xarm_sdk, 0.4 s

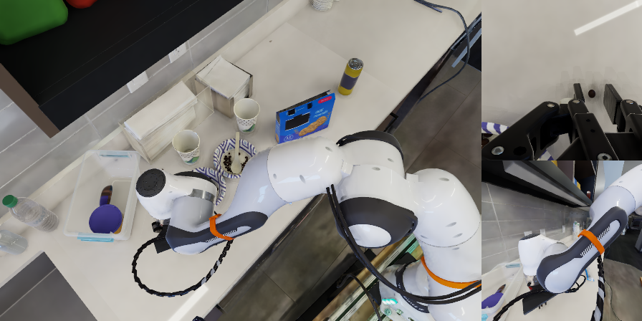R 552 397 27, -3 -1 -100, 32 95 -2, 26. Camera 210 430 1043, 35 -28 -89, -64 -77 -1
arm.set_servo_cartesian([551.6, 397.0, 27.1, -179.1, -1.2, 161.1])
arm.set_gripper_position(254)

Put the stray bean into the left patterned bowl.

arm.set_servo_cartesian([556.8, 396.3, 9.6, -180.1, 0.3, 160.5])
arm.set_gripper_position(255)
